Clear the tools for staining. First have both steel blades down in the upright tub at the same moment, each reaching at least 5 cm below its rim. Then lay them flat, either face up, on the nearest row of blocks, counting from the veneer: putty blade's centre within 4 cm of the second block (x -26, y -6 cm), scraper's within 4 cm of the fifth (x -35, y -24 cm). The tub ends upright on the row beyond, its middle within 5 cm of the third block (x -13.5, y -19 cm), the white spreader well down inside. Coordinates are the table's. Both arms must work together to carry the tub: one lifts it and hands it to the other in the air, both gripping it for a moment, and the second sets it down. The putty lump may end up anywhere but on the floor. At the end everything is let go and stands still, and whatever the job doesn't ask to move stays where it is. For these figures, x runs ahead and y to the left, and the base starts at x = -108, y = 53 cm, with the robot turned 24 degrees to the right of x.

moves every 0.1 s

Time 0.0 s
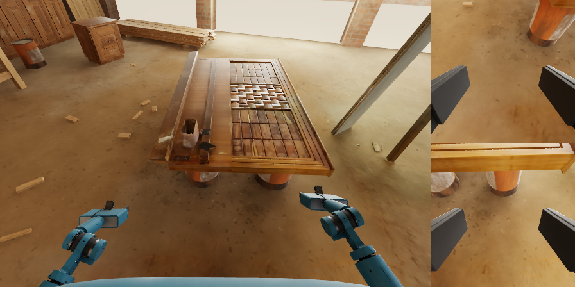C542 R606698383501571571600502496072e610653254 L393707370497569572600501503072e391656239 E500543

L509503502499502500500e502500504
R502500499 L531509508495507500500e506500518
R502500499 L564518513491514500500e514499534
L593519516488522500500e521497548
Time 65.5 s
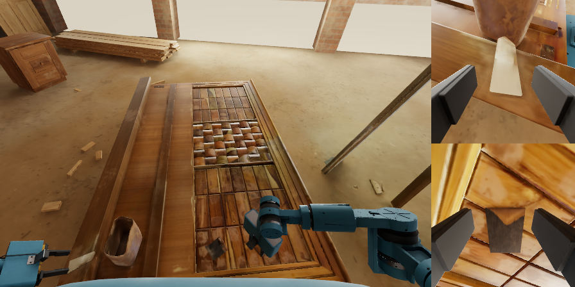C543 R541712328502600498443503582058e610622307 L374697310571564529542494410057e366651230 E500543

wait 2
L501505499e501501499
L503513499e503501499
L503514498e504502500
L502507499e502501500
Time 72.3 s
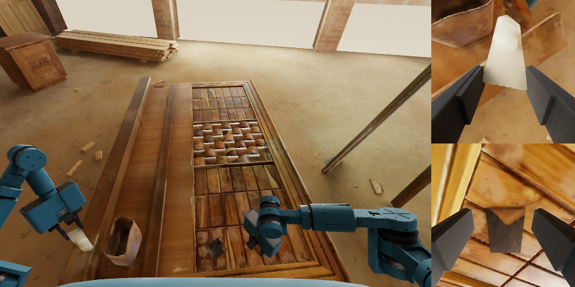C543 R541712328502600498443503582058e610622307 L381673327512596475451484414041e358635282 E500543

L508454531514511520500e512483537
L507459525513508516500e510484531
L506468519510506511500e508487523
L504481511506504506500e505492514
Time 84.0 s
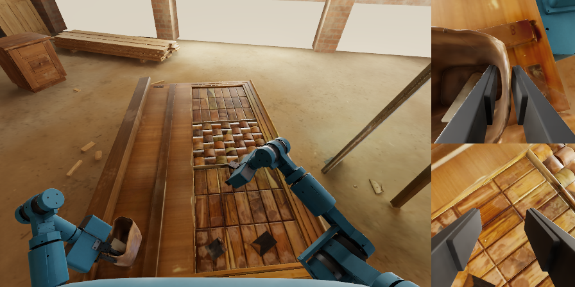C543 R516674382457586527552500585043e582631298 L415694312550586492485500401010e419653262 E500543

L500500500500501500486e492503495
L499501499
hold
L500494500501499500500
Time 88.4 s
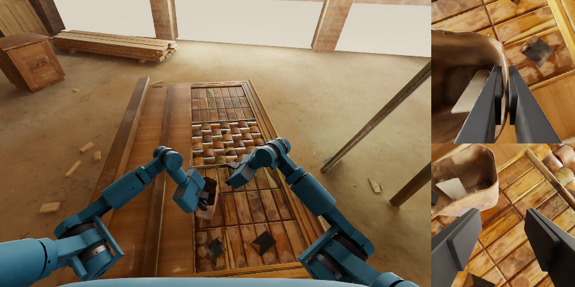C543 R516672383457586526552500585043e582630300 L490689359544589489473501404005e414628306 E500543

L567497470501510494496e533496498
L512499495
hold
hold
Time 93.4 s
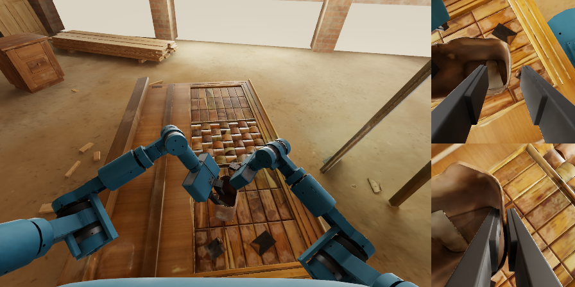C543 R517674382458587525552501585006e582630300 L504662353548587487466504406033e413616316 E500543

hold
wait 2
R501506503
R502511505
R503512506
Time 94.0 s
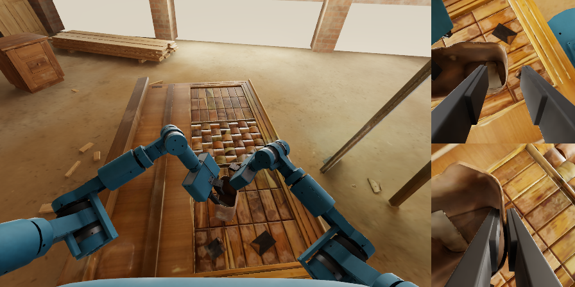C543 R517677384457587525552500585006e582630300 L504662353548587487466504406033e413616316 E500543

R503511506501500500495
R503511506e494503496
R503512506e494502497
R501512506
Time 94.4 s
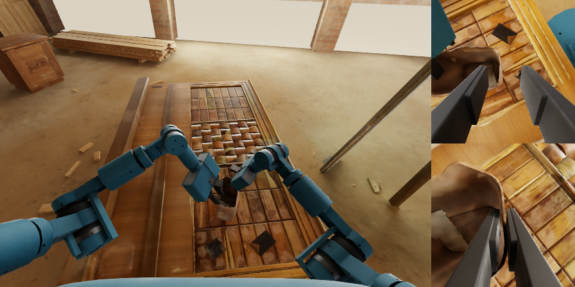C543 R518682387458587526552499585006e581630299 L504662353548587487466504406033e413616316 E500543

R503512507501500501495
R502506504
R502507503
R502511505
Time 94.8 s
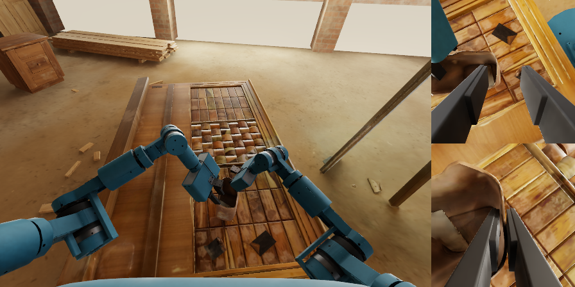C543 R519686388457586527552499586006e581630299 L504662353548587487466504406033e413616316 E500543

R503512506
R503512507
R503512507501500500495
R503512506
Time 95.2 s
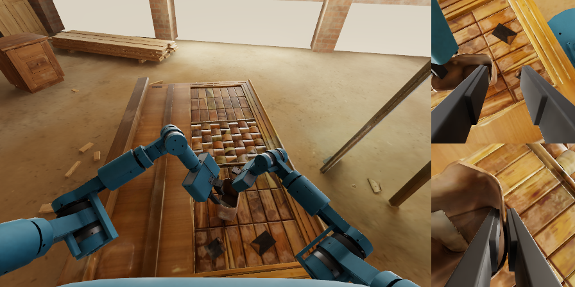C543 R520691391457586528552498585006e581629300 L504662353548587487466504406033e413616316 E500543

R503513505
R502508503
R500505501
R500507501
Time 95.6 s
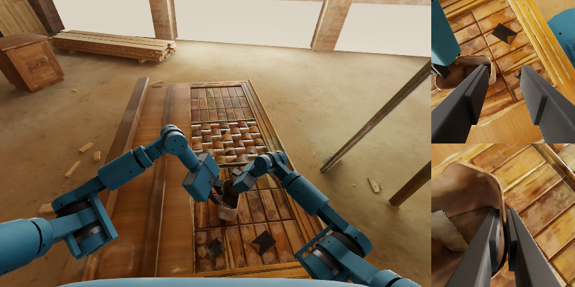C543 R521694392457586528552498585006e581629301 L504662353548587487466504406033e413616316 E500543

R500505500
hold
R500500500500500501527
R500500500500500501527
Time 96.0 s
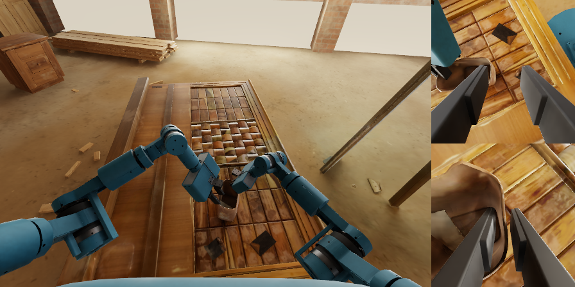C543 R520694393456585528552499585022e581629301 L504662353548587487466504406033e413616316 E500543

R500500500500500500518
hold
R503495498
R506490497
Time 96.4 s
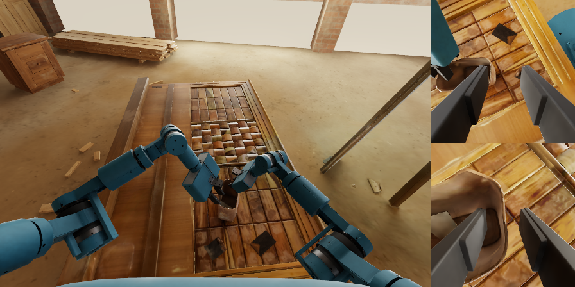C543 R521692393455585528552499585032e582629301 L504662353548587487466504406033e413616316 E500543

R506488496
R505491497e511503498
R505491497e511503499
R507489496
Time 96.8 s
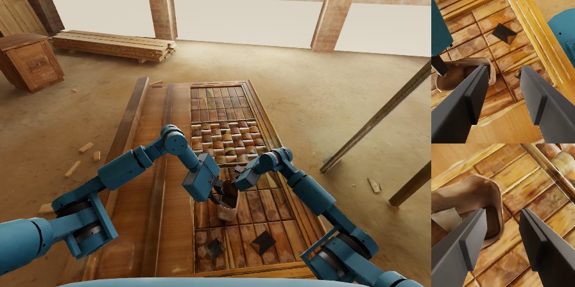C543 R523688392455585529552499585032e585630300 L504662353548587487466504406033e413616316 E500543

R507488496
R506490497
R505490497501500500518
R506489496501500500518
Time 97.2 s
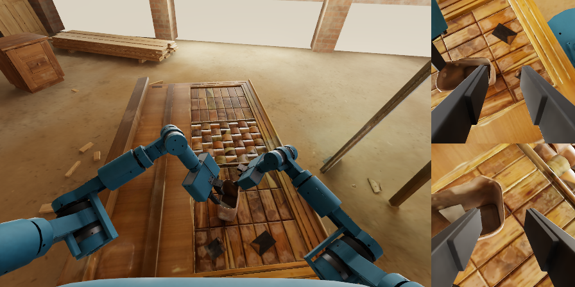C543 R525683390456585529552498585046e588631299 L504662353548587487466504406033e413616316 E500543

R506488496500500500508
R504493498
R501498500
Re495501498
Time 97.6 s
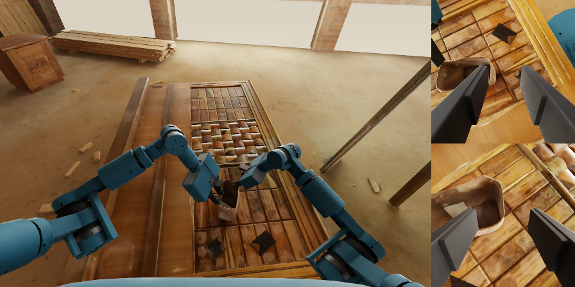C543 R527681389456585529552498585050e589632299 L504662353548587487466504406033e413616316 E500543

Re495501498
hold
hold
hold
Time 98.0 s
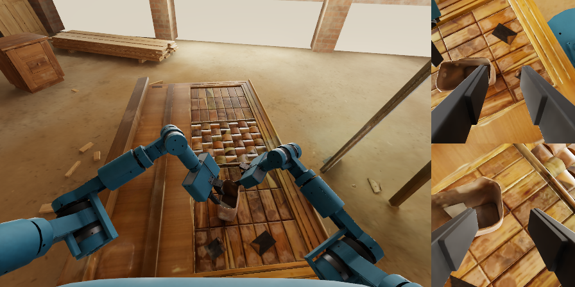C543 R527680389456585529552498585050e588632299 L504662353548587487466504406033e413616316 E500543

hold
hold
hold
hold
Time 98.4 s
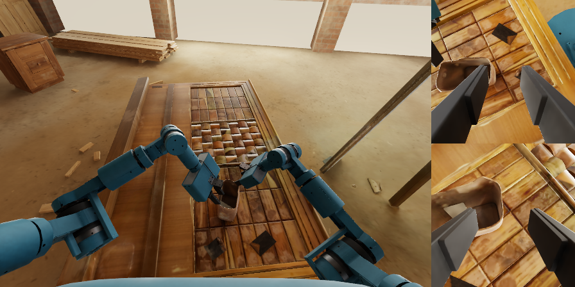C543 R527680389456585529552498585050e588632299 L504662353548587487466504406033e413616316 E500543

hold
hold
hold
hold
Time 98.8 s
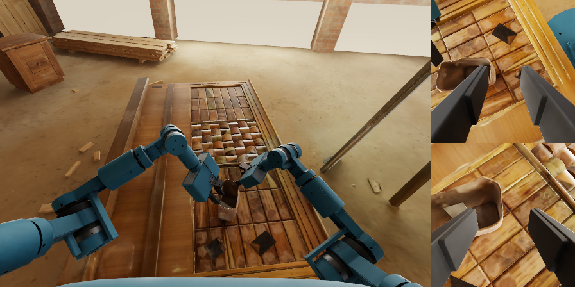C543 R527680389456585529552498585050e588632299 L504662353548587487466504406033e413616316 E500543

hold
hold
hold
hold
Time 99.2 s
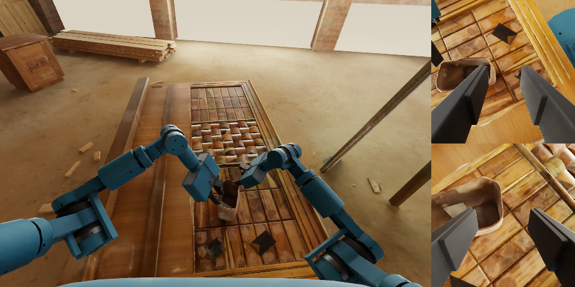C543 R527680389456585529552498585050e588632299 L504662353548587487466504406033e413616316 E500543

done
